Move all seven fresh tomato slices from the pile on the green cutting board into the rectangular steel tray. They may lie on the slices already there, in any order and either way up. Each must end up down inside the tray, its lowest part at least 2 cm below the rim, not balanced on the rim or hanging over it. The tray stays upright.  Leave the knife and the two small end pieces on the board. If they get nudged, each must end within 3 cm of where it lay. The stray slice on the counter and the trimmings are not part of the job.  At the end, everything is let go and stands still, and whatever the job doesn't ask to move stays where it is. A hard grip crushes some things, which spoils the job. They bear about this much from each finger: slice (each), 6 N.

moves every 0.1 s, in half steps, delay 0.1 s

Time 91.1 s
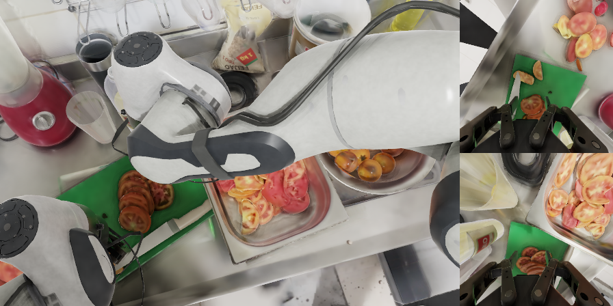C569 R462695322495600492575499434067e561575275 L436698279501599512418494557066e458546201

R487520509 L504508509502482492500
R489516510 L504506509502480492500
R489516510 L502506509502478492500
R491518510 L502508509502476492500
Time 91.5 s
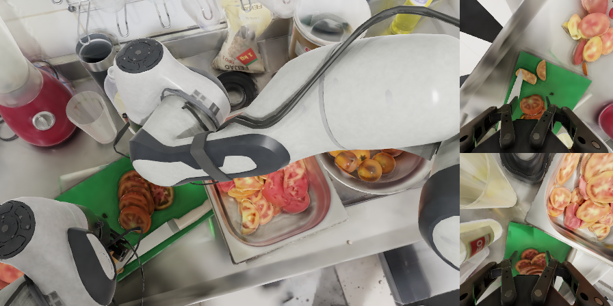C569 R462698322495600492575499434067e560576276 L437699279504599512413497550066e456546203

R491520510 L502508509502474492500
R489518510 L502508509502480492500
R490512508 L502504509502486494500
R490506508 L500502508501492496500
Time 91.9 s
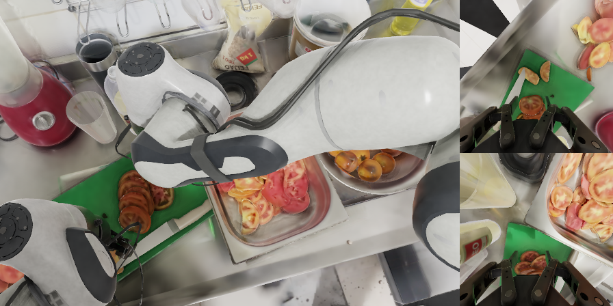C569 R462700322495600492575499434067e559577276 L438700279505599512410500543066e455546203

R489502510 L498500508502494499500
R491500510 L496500507
R491502510 L496500507
R492502506 L498500506
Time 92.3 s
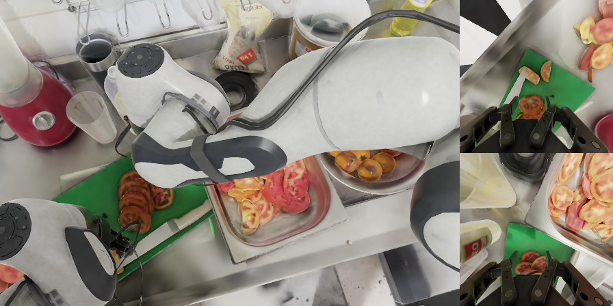C569 R461700322495600493575499434067e559577276 L437700280505599512409500542066e455546204

R493504504 L501500504
R496502501
R499502502
hold
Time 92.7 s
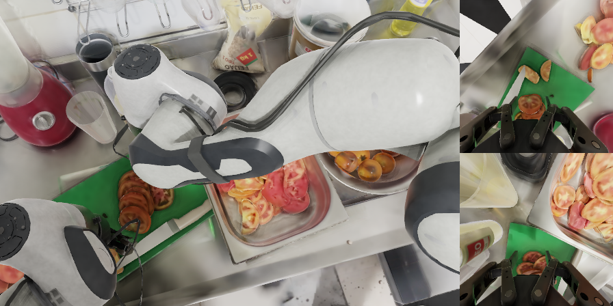C569 R460701323495600494574500433067e558578277 L437700280506599513409500541066e454546204

hold
hold
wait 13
R502502499500500500478 L497504495500500500479
R502506501500500500478 L496508493500500500479
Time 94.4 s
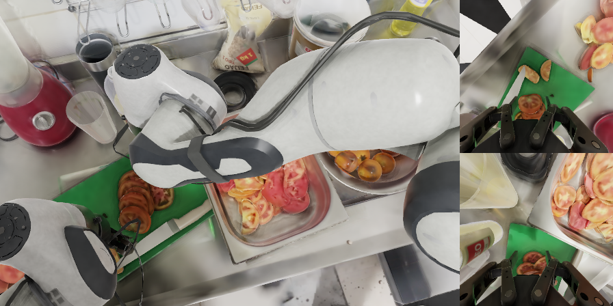C569 R460701323495600494574500433058e558578277 L437700280506599513409500541056e454546204

R502508501500500500480 L494510490500500500481
R502514501500500500475 L495516486498500499476
R501518502500500500479 L494520484498500499479
R501524502500500500481 L494522484498500499481
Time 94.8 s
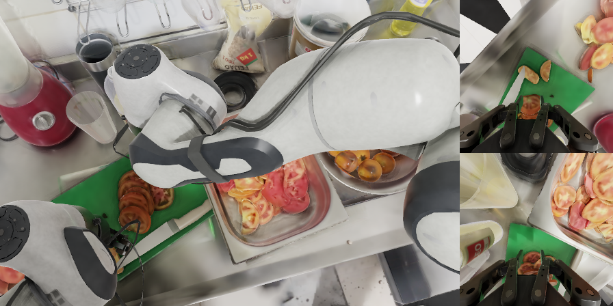C569 R460701323495600494574500433026e558579277 L437701280506599513409500541026e453546205

R499528502 L495524486
R497530503 L497524489
R495532503 L496524491
R493532504 L496524493
